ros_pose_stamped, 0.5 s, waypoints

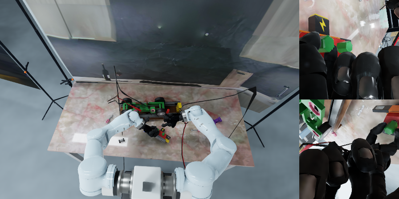R 420 -118 137, -2 32 -95, 5 -95 -32, 28, tips -32 -123 201, -7 -160 190, -6 -127 125, 12 -123 117, 18 -112 91. L 404 -60 57, 40 -55 -73, -82 -57 -2, 16, tips -2 133 207, 10 147 195, 4 121 123, 13 120 110, 29 119 94. Camera -91 -23 1274, 54 3 -84, 5 -100 0
right_pose: {position: {x: 0.4196, y: -0.1183, z: 0.1366}, orientation: {x: -0.987, y: -0.028, z: 0.008, w: 0.160}}
right_gripper: {position: 0.0284}
right_thumb: {thumb_x: -0.0316, thumb_y: -0.1231, thumb_z: 0.2014}
right_index: {index_x: -0.0069, index_y: -0.1600, index_z: 0.1897}
right_middle: {middle_x: -0.0065, middle_y: -0.1271, middle_z: 0.1246}
right_ring: {ring_x: 0.0123, ring_y: -0.1230, ring_z: 0.1167}
right_little: {little_x: 0.0183, little_y: -0.1121, little_z: 0.0913}
left_pose: {position: {x: 0.4039, y: -0.0601, z: 0.0570}, orientation: {x: 0.822, y: -0.435, z: 0.331, w: 0.161}}
left_gripper: {position: 0.0162}
left_thumb: {thumb_x: -0.0023, thumb_y: 0.1328, thumb_z: 0.2073}
left_index: {index_x: 0.0102, index_y: 0.1475, index_z: 0.1945}
left_middle: {middle_x: 0.0042, middle_y: 0.1208, middle_z: 0.1233}
left_ring: {ring_x: 0.0126, ring_y: 0.1198, ring_z: 0.1099}
left_little: {little_x: 0.0286, little_y: 0.1186, little_z: 0.0944}

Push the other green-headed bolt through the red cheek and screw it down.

right_pose: {position: {x: 0.3781, y: -0.1083, z: 0.1062}, orientation: {x: -0.973, y: -0.044, z: -0.106, w: 0.199}}
right_gripper: {position: 0.0000}
right_thumb: {thumb_x: -0.0116, thumb_y: -0.1370, thumb_z: 0.1986}
right_index: {index_x: 0.0040, index_y: -0.1421, index_z: 0.1755}
right_middle: {middle_x: -0.0066, middle_y: -0.1271, middle_z: 0.1245}
left_pose: {position: {x: 0.4030, y: -0.0589, z: 0.0540}, orientation: {x: 0.823, y: -0.435, z: 0.328, w: 0.159}}
left_gripper: {position: 0.0000}
left_thumb: {thumb_x: -0.0024, thumb_y: 0.1329, thumb_z: 0.2073}
left_index: {index_x: 0.0102, index_y: 0.1476, index_z: 0.1946}
left_little: {little_x: 0.0284, little_y: 0.1187, little_z: 0.0942}
